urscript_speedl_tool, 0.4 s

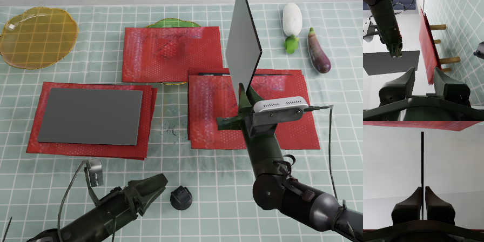R 117 570 356, -15 7 99, -99 2 -16, 6. L -57 630 177, 78 19 59, -18 98 -8, 30. Camera 813, -2 89 45, 100 2 0

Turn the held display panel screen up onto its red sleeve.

speedl(in_tool([0.056, 0.000, -0.033, 0.07, 0.11, 1.72]), a=5) # right
rq_move(255) # right
speedl(in_tool([0.019, 0.050, 0.013, -0.21, 0.10, -0.04]), a=5) # left
rq_move(176) # left
